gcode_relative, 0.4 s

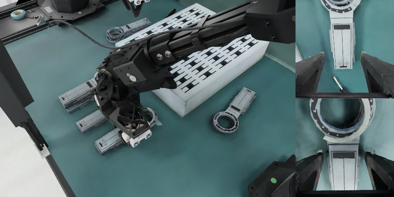R -159 -106 15, 0 0 -100, -3 -100 0, 50. L 103 216 78, 0 1 -100, 13 99 1, 44. Camera -301 -386 510, 39 51 -77, 79 -62 -1

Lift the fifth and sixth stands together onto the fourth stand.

T1 G91 G1 X0.2 Y0.0 Z-0.7 A0.0 B0.0 C0.2 S0.0
T2 G91 G1 X0.0 Y0.0 Z0.0 A0.0 B0.0 C0.0 S44.2
